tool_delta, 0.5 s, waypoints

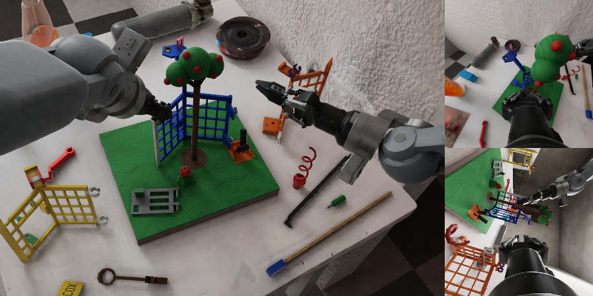R 122 636 600, -83 6 55, -20 -96 -20, 16. L -51 688 563, 34 82 47, 82 -1 -57, 5. Camera 845, 6 81 58, 100 -8 0

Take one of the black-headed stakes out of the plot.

R500500500500500500501 L502493503499499503495
